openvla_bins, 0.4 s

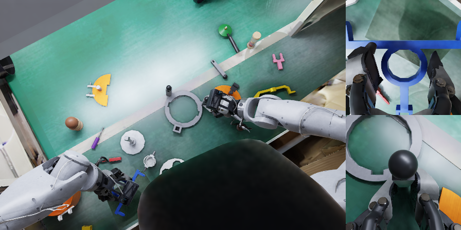R 128 -45 1035, -78 -14 61, 31 -94 18, 17. L -174 253 914, 43 41 81, -44 87 -20, 64. Camera 1037, 0 -19 -98

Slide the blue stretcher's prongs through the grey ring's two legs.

128 128 128 128 128 128 8 143 103 107 125 121 93 111
